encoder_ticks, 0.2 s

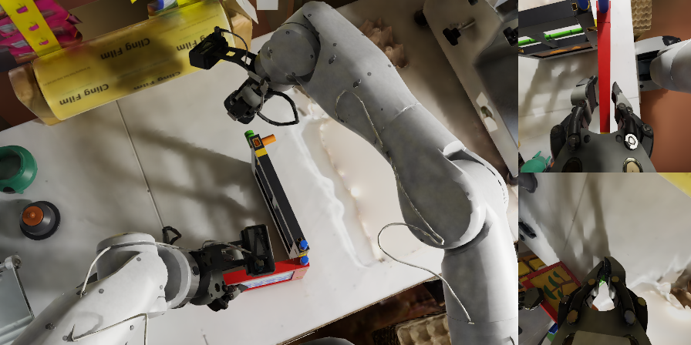R joints 30 -79 -53 -39 70 -23 69, 594 -113 124, 7 49 -87, 53 -75 -38, 0. L joints 117 70 -130 -112 -14 -37 -13, 318 -10 151, -9 -51 -85, -98 18 -1, 23. Camera 200 2 1063, 28 -12 -95, -39 -92 0
2386,1153,1449,1603,2841,1789,2833,0,3383,2845,571,778,1883,1631,1897,23

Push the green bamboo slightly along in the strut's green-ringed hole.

2398,1150,1456,1611,2849,1794,2852,0,3383,2845,571,778,1883,1631,1897,40
